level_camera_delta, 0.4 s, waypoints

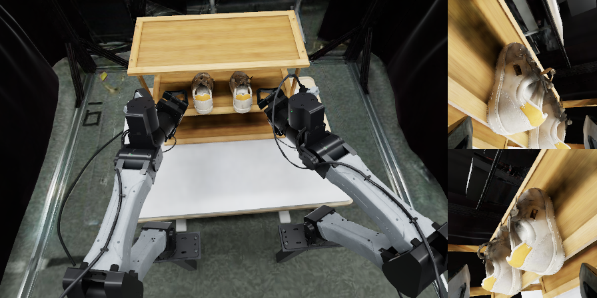R 107 559 462, -37 33 87, 47 87 -13, 81. L -141 561 461, 26 33 91, 45 -87 19, 78. Camera 842, -2 87 49, 100 2 0

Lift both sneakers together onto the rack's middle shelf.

done
